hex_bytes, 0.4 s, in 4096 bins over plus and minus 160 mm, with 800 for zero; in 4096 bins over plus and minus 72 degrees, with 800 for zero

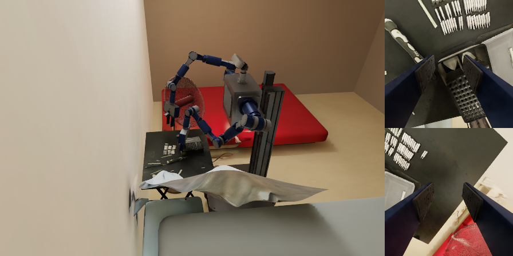R -181 1169 1767, -12 98 -15, -63 4 78, 46. L -75 1212 1520, -15 99 1, 23 2 97, 45. Camera 1277, 0 56 83, 100 0 0

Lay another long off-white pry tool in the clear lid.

8008008008008008007707824C07848317DC577905
